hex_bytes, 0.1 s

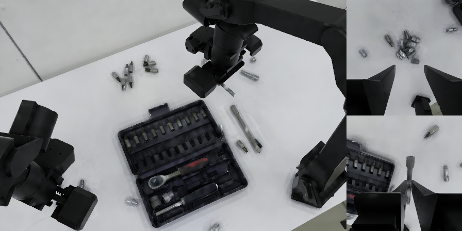R 108 610 381, 2 100 -2, 73 0 69, 5. L -225 602 110, -1 100 -2, 91 0 -41, 50. Camera 703, 0 90 43, 100 0 0

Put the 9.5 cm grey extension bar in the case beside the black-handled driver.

7F37C88067FA8017AAFFF8008008008008008006D1
